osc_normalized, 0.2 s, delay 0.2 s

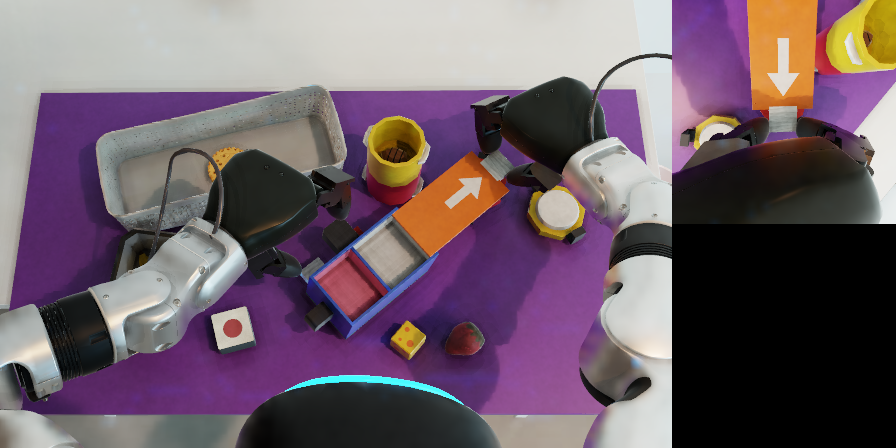R 409 -121 67, -3 32 -95, 69 69 22, 24, tips -30 67 135, -29 99 127, -56 41 57. L 295 57 104, 4 -37 -93, 78 -57 26, 52, tips 6 53 133, 7 113 137, 44 42 57. Camera 13 6 855, 37 4 -93, 8 -100 -1

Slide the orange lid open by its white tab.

[0.000, 0.000, 0.000, 0.000, 0.000, 0.000, 1.00, 0.000, 0.000, 0.000, 0.000, 0.000, 0.000, 0.000, 0.000, 0.000, 0.002, 0.003, 0.003, 0.000, -0.001, -0.004, -0.24, 0.000, 0.000, 0.000, 0.000, 0.000, 0.000, 0.000, 0.000, 0.000]
